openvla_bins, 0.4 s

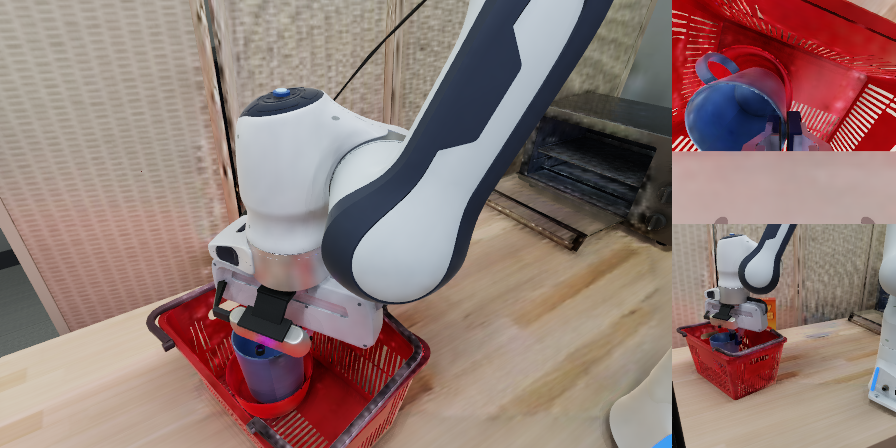R -49 147 479, -1 83 55, 91 23 -33, 5. Camera 502, -2 -85 -53

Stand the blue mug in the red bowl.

128 137 134 128 128 128 0
